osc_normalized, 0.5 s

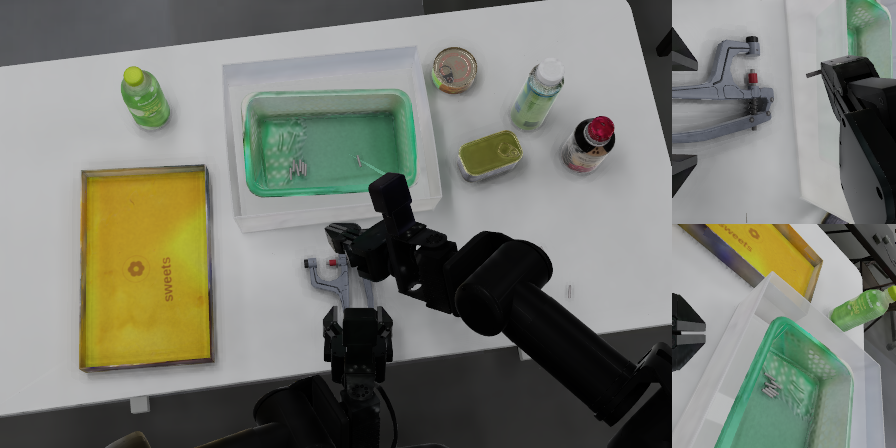R 483 -1 109, 45 64 -62, 57 -74 -36, 3. L 369 -26 43, 77 -6 -64, -8 -100 0, 63. Camera 144 24 1368, 27 -2 -96, -7 -100 0

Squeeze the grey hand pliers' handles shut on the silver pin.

[0.363, -0.204, 0.132, -0.157, -0.038, -0.152, 1.00, 0.003, 0.001, -0.006, 0.000, 0.000, 0.000, -0.18]
